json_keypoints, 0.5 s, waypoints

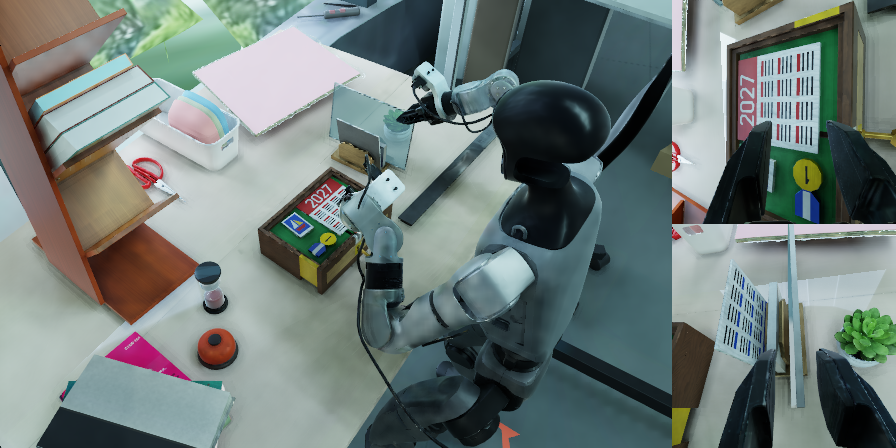R 370 -244 137, 80 14 -58, 4 -98 -17, 26. L 310 17 124, 45 -52 -72, -83 5 -56, 34. Camera -129 679 1012, 38 -52 -76, -81 -59 0
{"right": {"points": [273.3, -260.2, 206.4, 368.8, -221.2, 141.0, 370.8, -266.4, 133.0]}, "left": {"points": [255.6, 80.3, 210.0, 287.4, 18.6, 108.5, 332.5, 16.1, 138.6]}}

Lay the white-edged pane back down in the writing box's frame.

{"right": {"points": [292.5, -256.7, 193.1, 388.7, -218.3, 128.5, 390.7, -263.4, 120.9]}, "left": {"points": [255.6, 80.2, 210.0, 287.4, 18.5, 108.4, 332.4, 16.0, 138.5]}}
